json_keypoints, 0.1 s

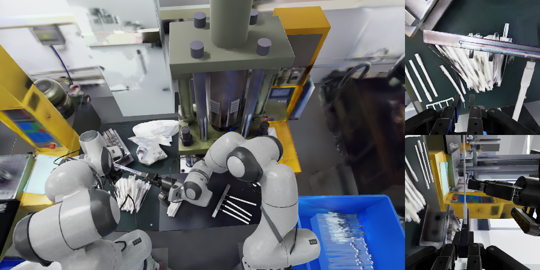R 398 259 191, 42 91 -2, 2 2 100, 16. L 375 409 202, -13 4 -99, -28 -96 0, 17. Camera -101 -28 1327, 53 -1 -85, -6 -100 -2
{"right": {"points": [347.9, 149.8, 193.8, 398.0, 258.4, 173.2, 398.6, 259.0, 209.2]}, "left": {"points": [391.3, 403.8, 320.5, 370.0, 391.0, 201.6, 380.3, 426.4, 201.7]}}

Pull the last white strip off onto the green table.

{"right": {"points": [347.7, 149.8, 193.7, 397.9, 258.5, 181.2, 398.3, 258.8, 201.2]}, "left": {"points": [367.2, 364.6, 335.9, 344.9, 353.2, 217.0, 357.8, 388.2, 217.1]}}
